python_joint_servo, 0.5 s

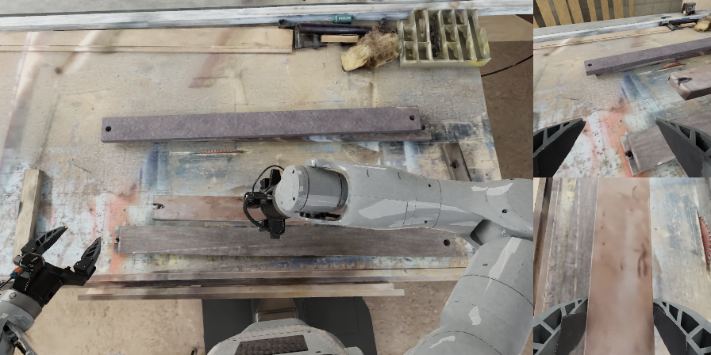R joints -24 -45 1 -122 53 59 15, 291 6 107, 4 40 -91, 99 -10 0, 59. L joints 133 -72 -149 -121 -11 28 -68, 258 414 162, 75 -29 -59, -37 -93 -2, 79. Camera 169 -16 911, 24 1 -97, -9 -100 -3
right.servo_j([-0.426, -0.779, 0.024, -2.134, 0.926, 1.037, 0.256])
right.gripper.move(0.059)
left.servo_j([2.315, -1.259, -2.598, -2.106, -0.198, 0.487, -1.182])
left.gripper.move(0.079)

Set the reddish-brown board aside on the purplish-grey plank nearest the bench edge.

right.servo_j([-0.444, -0.729, 0.011, -2.182, 0.912, 1.020, 0.243])
right.gripper.move(0.039)
left.servo_j([2.300, -1.199, -2.554, -2.102, -0.171, 0.497, -1.175])
